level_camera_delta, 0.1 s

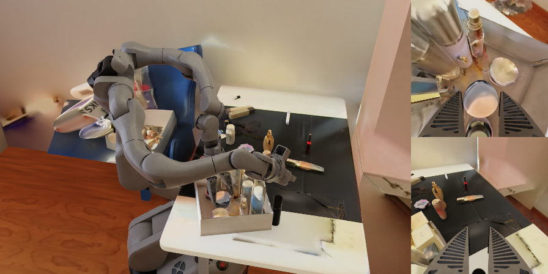R 327 1039 1243, 46 64 61, 80 0 -60, 41. L 72 1185 1281, 19 95 -26, -82 1 -58, 81. Camera 1248, 0 56 83, 100 0 0

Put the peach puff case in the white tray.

R500500500500500500501 L500503500500500501493
